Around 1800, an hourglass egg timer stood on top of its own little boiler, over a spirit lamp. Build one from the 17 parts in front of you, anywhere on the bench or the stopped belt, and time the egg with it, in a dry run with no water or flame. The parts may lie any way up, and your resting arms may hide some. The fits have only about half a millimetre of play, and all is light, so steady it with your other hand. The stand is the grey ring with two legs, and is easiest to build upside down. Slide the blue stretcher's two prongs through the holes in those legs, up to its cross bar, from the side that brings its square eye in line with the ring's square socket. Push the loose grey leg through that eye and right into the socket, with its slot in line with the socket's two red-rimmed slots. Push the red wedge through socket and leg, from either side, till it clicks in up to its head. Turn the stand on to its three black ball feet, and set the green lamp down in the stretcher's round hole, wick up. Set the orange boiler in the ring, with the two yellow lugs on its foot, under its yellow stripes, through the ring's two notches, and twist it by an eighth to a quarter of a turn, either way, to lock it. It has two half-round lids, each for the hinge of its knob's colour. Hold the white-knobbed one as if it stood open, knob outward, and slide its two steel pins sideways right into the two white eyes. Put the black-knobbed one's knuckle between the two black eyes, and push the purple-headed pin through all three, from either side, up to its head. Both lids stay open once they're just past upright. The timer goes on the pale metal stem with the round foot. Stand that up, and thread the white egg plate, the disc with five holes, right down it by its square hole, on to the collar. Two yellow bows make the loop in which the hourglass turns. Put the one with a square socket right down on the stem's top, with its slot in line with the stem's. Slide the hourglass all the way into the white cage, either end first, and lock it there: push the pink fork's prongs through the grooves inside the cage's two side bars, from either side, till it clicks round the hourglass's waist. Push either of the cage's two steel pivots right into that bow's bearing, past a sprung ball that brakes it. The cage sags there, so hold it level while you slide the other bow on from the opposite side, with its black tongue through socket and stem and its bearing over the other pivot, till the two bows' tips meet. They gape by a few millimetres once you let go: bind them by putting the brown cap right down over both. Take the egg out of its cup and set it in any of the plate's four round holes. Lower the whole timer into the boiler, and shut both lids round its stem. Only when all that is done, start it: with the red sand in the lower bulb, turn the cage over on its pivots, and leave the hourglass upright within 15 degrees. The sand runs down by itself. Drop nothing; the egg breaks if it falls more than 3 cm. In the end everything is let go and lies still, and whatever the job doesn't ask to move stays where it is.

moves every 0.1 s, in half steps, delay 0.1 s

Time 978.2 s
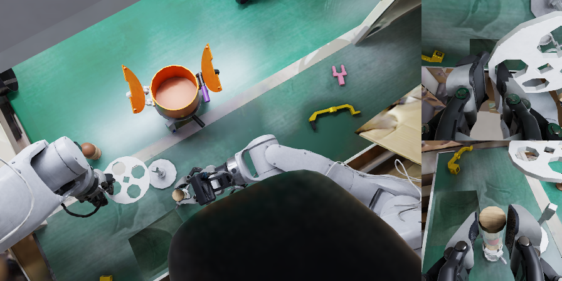C579 R479714255410526464463499593031e610695251 L436712256509598485581501558007e413593213

R503510494498498498490
R501504494e502494512
Re502494512
hold
hold
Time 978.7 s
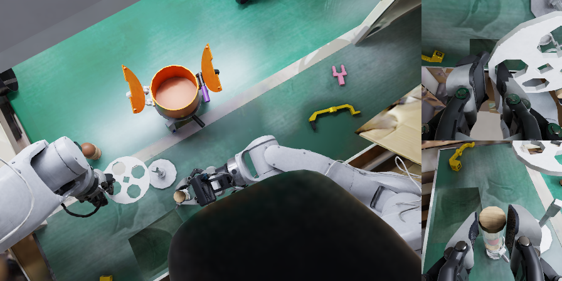C579 R480716254411527463462500592031e611695252 L436712256509598485581501558007e413593213

hold
R496502501
R493506503499500504490
R495512503
R498516500
R500512498e503492517
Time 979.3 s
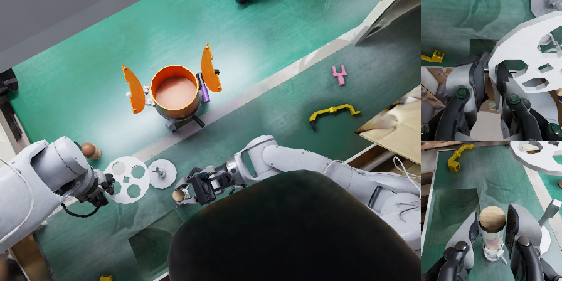C579 R479717255411526463462499592031e610695252 L436712256509598485581501558007e413593213

R500512498e503490519
R502516500
R502518502
R500516500
R500516500
